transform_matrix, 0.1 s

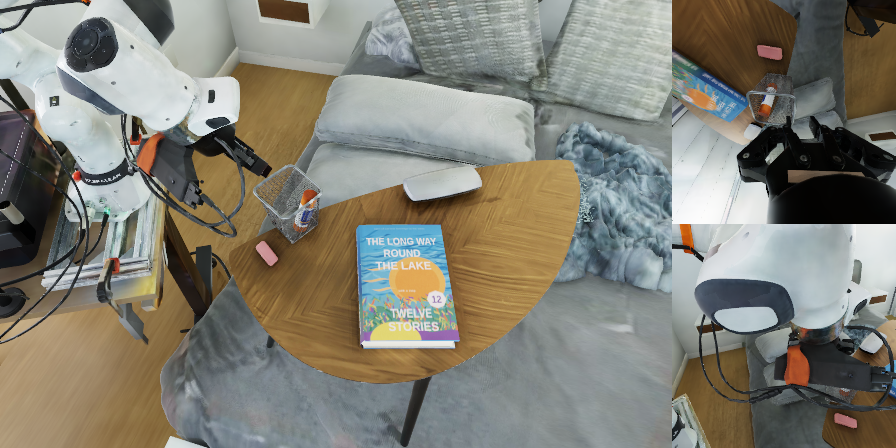R 403 -325 145, 45 19 -87, -56 83 -10, 34. Camera 446 -892 748, 10 57 -82, 99 -17 0
matrix: -0.700 -0.555 0.448 0.403 -0.530 0.825 0.195 -0.325 -0.478 -0.101 -0.872 0.145; gripper: 0.034

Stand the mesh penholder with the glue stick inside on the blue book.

matrix: -0.710 -0.541 0.451 0.415 -0.518 0.835 0.186 -0.329 -0.477 -0.101 -0.873 0.128
